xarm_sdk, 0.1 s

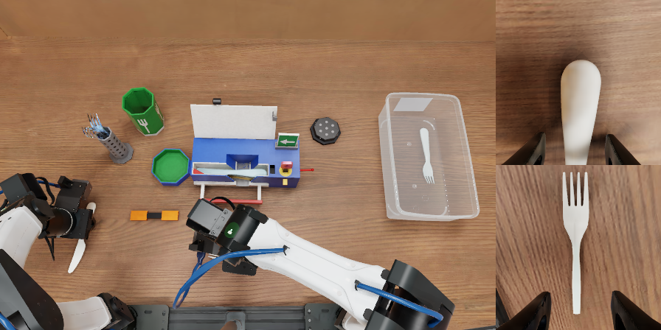R 142 -12 89, -1 2 -100, 99 -13 -1, 40. L 222 375 14, 18 -2 -98, -12 -99 0, 40. Camera 53 -32 861, 35 1 -94, -1 -100 -1
right.set_servo_cartesian([141.6, -12.3, 89.0, -179.5, -0.8, 82.6])
right.set_gripper_position(370)
left.set_servo_cartesian([222.3, 374.7, 14.3, 179.8, -10.3, -6.8])
left.set_gripper_position(364)

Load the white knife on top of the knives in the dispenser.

right.set_servo_cartesian([136.6, -20.9, 76.9, -180.2, 0.2, 82.1])
right.set_gripper_position(377)
left.set_servo_cartesian([218.2, 373.5, 11.3, 179.8, -9.6, -6.8])
left.set_gripper_position(365)
